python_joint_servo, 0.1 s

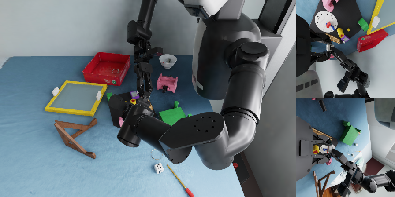R joints -122 -38 152 -117 -32 -24 5, 322 16 104, -7 79 -60, 72 46 53, 28. L joints 96 117 75 -109 116 37 -26, 323 32 103, -12 -92 -38, -44 -29 85, 28. Camera 315 703 724, -1 -73 -68, -100 1 0
right.servo_j([-2.128, -0.662, 2.646, -2.045, -0.556, -0.412, 0.094])
right.gripper.move(0.028)
left.servo_j([1.681, 2.039, 1.311, -1.909, 2.022, 0.649, -0.456])
left.gripper.move(0.028)

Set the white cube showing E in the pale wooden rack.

right.servo_j([-2.127, -0.660, 2.645, -2.043, -0.557, -0.412, 0.094])
right.gripper.move(0.044)
left.servo_j([1.681, 2.039, 1.310, -1.910, 2.022, 0.650, -0.458])
left.gripper.move(0.000)
